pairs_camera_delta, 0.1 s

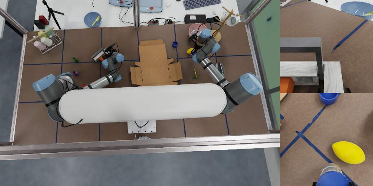R 522 -396 1626, 1 24 97, 71 -69 16, 56. L -327 -408 1752, -50 -32 81, 71 -68 16, 44. Camera 1628, -1 -23 -97

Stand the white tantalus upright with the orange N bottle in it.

R: position x=-72 y=-67 z=+12 rotation rx=+0.0 ry=-1.5 rz=-5.8 grip=-40 | L: position x=-3 y=-2 z=+1 rotation rx=+0.0 ry=-0.1 rz=-0.1 grip=-40
